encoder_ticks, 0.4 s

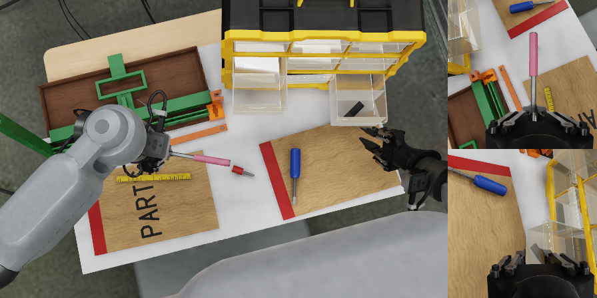R joints 14 6 -123 103 9 1 28, 303 -379 92, 63 25 -74, 78 -16 61, 27. L joints 29 -53 29 -108 36 29 79, 355 58 169, 5 -25 -97, -90 41 -15, 8. Camera 120 1 1197, 20 -5 -98, -25 -97 0
2207,2114,650,3221,2147,2056,2368,27,2379,1448,2373,821,2459,2380,2942,8

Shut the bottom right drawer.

2171,2175,660,3172,2207,2104,2416,28,2294,1423,2398,835,2427,2402,2948,0
